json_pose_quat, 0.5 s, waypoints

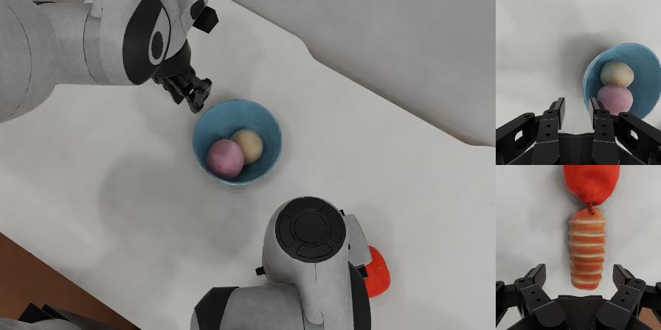R 303 0 106, -1 -1 -100, -64 -77 1, 80. L 458 291 127, -2 -22 -98, -3 -97 22, 30. Camera 162 -17 1010, 27 17 -95, 54 -84 0
{"right": {"position": [0.303, 0.000, 0.106], "rotation": [0.004, 0.941, -0.338, -0.002], "gripper": 0.080}, "left": {"position": [0.458, 0.291, 0.127], "rotation": [0.111, 0.994, -0.017, -0.009], "gripper": 0.030}}

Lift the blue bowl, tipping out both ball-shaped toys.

{"right": {"position": [0.295, -0.013, 0.110], "rotation": [0.000, 0.942, -0.336, -0.004], "gripper": 0.081}, "left": {"position": [0.458, 0.279, 0.123], "rotation": [0.109, 0.994, -0.002, -0.001]}}
